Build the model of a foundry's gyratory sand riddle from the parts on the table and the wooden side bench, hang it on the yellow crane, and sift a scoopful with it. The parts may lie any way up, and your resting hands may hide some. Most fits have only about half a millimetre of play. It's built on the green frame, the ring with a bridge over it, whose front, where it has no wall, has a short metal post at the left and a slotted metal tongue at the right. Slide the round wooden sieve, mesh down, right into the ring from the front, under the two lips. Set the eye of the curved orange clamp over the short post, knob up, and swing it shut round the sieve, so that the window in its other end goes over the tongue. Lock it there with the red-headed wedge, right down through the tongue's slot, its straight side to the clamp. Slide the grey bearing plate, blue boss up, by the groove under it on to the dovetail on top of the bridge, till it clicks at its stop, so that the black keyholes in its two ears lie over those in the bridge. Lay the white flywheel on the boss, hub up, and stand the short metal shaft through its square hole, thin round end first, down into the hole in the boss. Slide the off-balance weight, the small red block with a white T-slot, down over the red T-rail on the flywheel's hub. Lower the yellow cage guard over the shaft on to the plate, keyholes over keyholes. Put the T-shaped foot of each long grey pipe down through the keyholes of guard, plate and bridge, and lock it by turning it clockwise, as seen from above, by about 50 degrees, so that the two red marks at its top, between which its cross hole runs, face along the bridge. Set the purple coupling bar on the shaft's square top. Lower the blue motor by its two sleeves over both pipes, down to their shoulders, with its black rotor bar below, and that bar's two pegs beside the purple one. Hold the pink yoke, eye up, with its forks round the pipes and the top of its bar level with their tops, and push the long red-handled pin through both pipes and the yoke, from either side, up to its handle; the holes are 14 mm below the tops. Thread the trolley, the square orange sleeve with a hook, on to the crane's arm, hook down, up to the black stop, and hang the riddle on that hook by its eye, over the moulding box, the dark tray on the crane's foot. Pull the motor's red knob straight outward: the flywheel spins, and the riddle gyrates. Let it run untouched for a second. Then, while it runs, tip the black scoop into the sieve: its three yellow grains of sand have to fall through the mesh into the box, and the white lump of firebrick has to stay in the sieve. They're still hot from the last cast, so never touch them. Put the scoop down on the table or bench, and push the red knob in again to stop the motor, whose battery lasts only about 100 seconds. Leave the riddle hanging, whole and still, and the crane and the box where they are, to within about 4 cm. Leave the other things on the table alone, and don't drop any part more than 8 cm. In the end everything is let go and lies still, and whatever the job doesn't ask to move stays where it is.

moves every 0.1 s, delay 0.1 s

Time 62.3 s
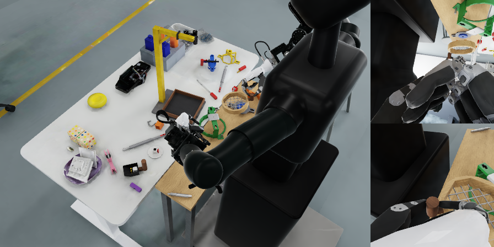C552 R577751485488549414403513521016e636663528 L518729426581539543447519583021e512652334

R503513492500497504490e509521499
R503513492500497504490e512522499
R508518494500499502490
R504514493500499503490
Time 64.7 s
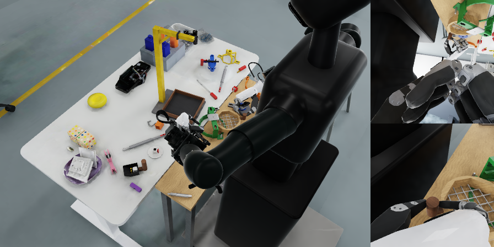C552 R570771475488550414401499513016e640692521 L518729426581539543447519583021e512652334

R499504498
R497502498
R495501499
R495501499
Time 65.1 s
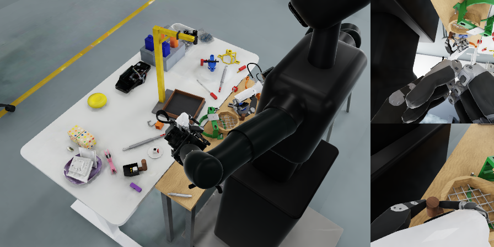C552 R569772474489550414401499513016e641694520 L518729426581539543447519583021e512652334

R494501499
R494500499
R494500499
R494500500e501505497
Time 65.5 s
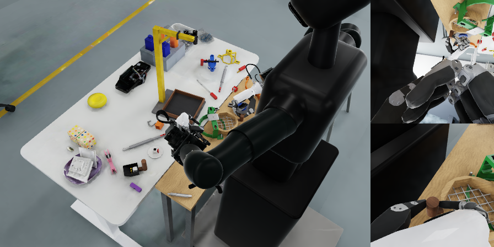C552 R568773474489550414401500513016e640695520 L518729426581539543447519583021e512652334

R494500500e501505497
R499502498
hold
hold
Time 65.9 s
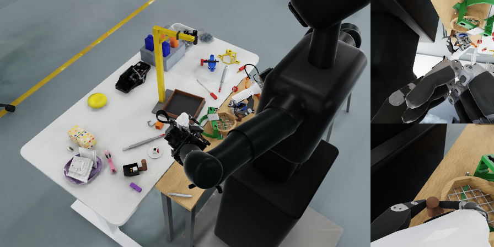C552 R566774474488550414401499513016e640696519 L518729426581539543447519583021e513652333

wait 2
L495494494500494495500
L490488487501487490500
L492492488501485489500
L497498493500485489500
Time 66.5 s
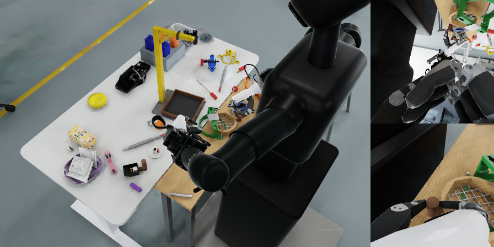C552 R566774474489550414401499513016e640696519 L516726423579531553440523576021e515650331

L499500497500485488500
L499501498499485488500
L500503498499485488505
L501503499499485489505
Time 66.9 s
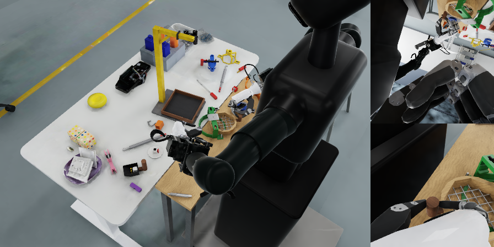C552 R566773474489550414401499513016e640696519 L515725422569518570429535562022e518649328

L502504499498486488500
L502503500497486488500
L502504500497486488500
L503503501497486488500
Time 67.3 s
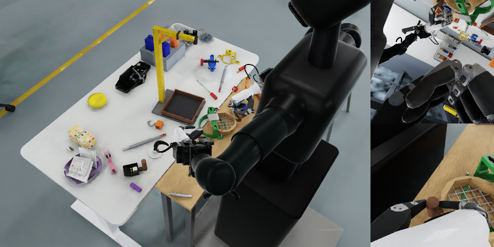C552 R566773474489550414401499513016e640696519 L515726422555509583425549544023e519649328

L503504501497486488505
L503504502497486488505
L504505502496487488500
L505505503496487488500
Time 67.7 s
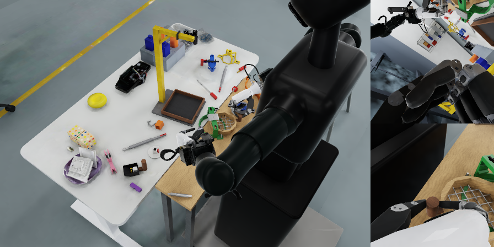C552 R566773474489550414401499513016e640696519 L515728422537505593427564526025e518649328

L505504504496487487500
L505504504496488487500
L504504504496488488500
L504505505496488488500
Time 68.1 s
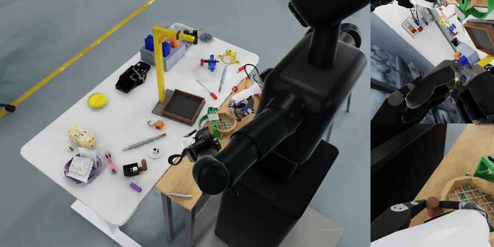C552 R566773474489550414401499513016e640696519 L516730423519506598437578507025e517650329

L505505505496488487505
L505504505496488487505
L505504505496489487505
L505505506496489487500
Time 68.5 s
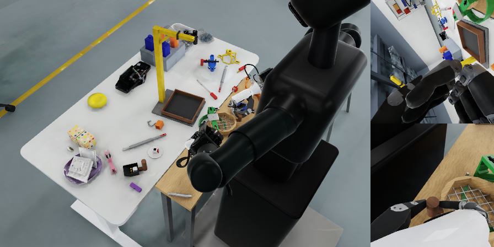C552 R566773474489550414401499513016e640696519 L517732424501510599454588491028e514652332

L505505506496489487500
L504505507496489487500
L503506507495489487500
L503506507495489487500
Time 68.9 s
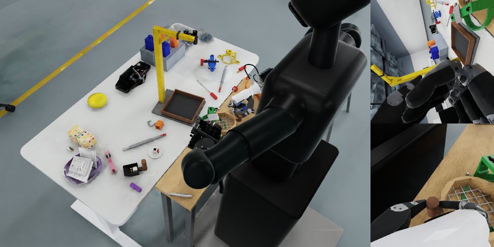C552 R566773474489550414401499513016e640696519 L519735426486518597476595479028e510655336

L503505507496489487500
L503506506496489487500
L503507506496489487505
L504507507496490487505
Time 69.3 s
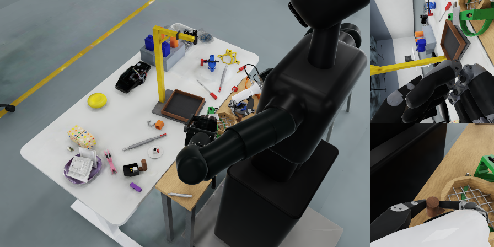C552 R566773474489550414401499513016e640696519 L520738428474529592500595470029e507657340

L504508507496490486500
L504508507496490486500
L504508506495490486500e492498517
L504508507495489485500e491496518
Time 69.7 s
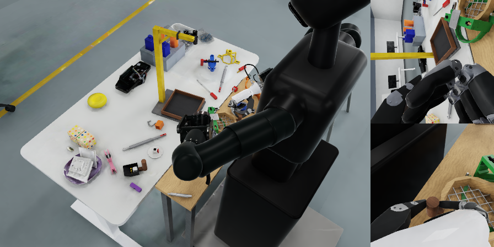C552 R566773474489550414401499513016e640696519 L522741431468541585526591466031e504660345

L502508508496490486500
L504508508497490486500
L506509507497490485500
L506509508497490485500e494499517
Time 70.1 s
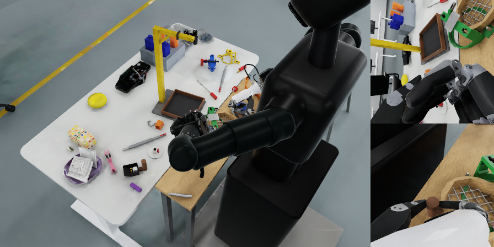C552 R566773474489550414401499513016e640696519 L523745433465553577550580467031e502660350

L506510508497490485500e493498519
L504509508497490486500
L505510508497490485500
L507511508497490484500
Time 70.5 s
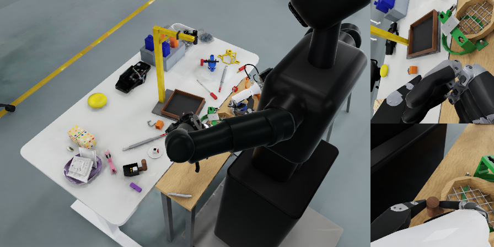C552 R566773474489550414401499513016e640696519 L525749436467564569571565474031e500661356

L508511508497490484500e496505518
L508511508497490484500e496504520
L506512509498490485500
L507512509498490485500
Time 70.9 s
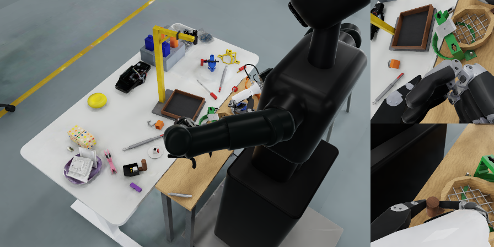C552 R566773474489550414401499513016e640696519 L528753440473574562588546484031e498665362

L509514509498490484500
L509513510498490484500
L510515511498490484500e501518515
L511515511499490485500e502520514
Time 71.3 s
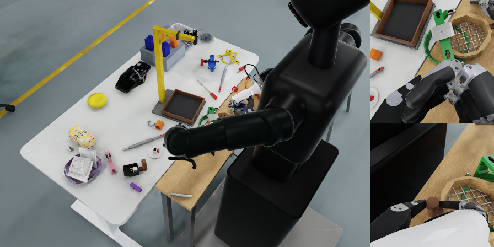C552 R566773474489550414401499513016e640696519 L531758444481581556597524498031e499672366

L508510506499494491500
L507509506499496494500
L507508508500497495500
L508508507500497495500
